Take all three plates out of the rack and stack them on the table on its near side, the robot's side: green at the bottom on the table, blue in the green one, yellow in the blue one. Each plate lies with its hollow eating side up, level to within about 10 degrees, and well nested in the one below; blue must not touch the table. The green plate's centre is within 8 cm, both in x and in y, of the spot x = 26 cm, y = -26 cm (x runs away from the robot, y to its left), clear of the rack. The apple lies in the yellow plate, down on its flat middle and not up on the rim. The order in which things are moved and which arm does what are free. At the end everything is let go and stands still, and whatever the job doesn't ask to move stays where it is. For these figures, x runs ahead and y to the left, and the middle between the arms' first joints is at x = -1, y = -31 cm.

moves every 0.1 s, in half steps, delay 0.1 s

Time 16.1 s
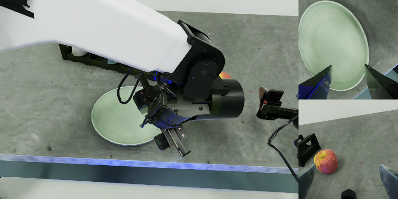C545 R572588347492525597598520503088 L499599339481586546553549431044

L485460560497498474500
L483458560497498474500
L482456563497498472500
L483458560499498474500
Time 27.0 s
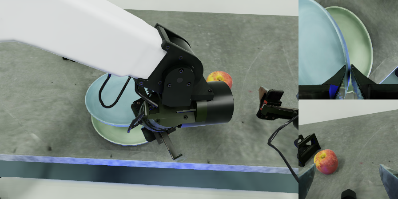C545 R572588347492525597598520503088 L500600335485581557544558431005

L497518496503502514495
L497516496503502514495
L497518496503504514495
L495518497503502514495
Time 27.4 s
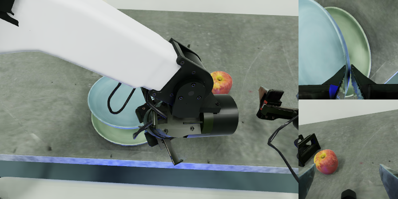C545 R572588347492525597598520503088 L500603335481578559539562432005

L495512495502502512495
L495506493502502510495
L493504493499502506495
L493504493
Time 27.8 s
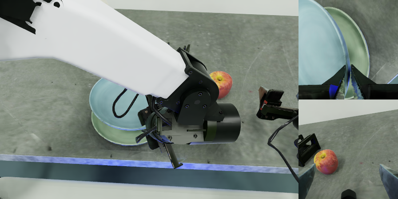C545 R572588347492525597598520503088 L501605336479577561537564433005

L493504493
L491504494
L493504493
L495502495
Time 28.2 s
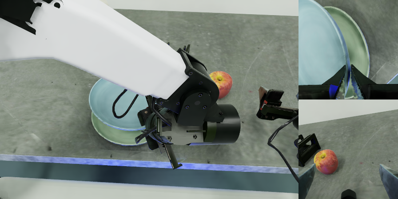C545 R572588347492525597598520503088 L500605335478576561536564432005

L497502496
hold
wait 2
L500510498496500499495
L500516498493500495495
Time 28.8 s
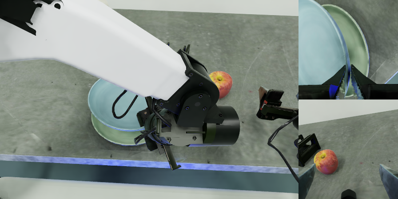C545 R572588347492525597598520503088 L500605335478577560535564432005

L502516498491500494495
L504514499492500491495
L506510499492500491495
L506512499492500491495
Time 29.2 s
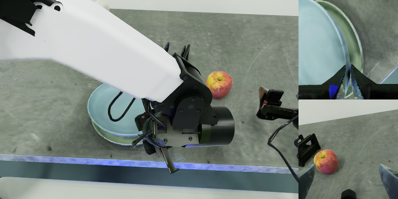C545 R572588347492525597598520503088 L499609334480580556538559429005

L504506499495500493495
L504502501
L505496503
L503496504
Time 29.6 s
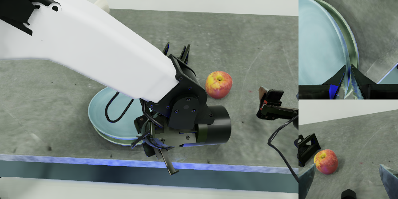C545 R572588347492525597598520503088 L499610333481582554538557427005

L503496504
L503496504
L502498502
hold
hold
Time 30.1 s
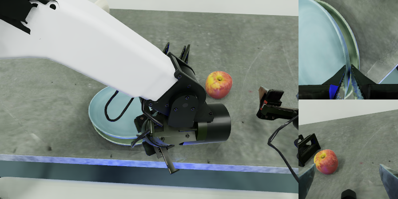C545 R572588347492525597598520503088 L500610334482582554539556427005

hold
hold
L500500500486500492514
L500500500473500487512
L502502500462500481509
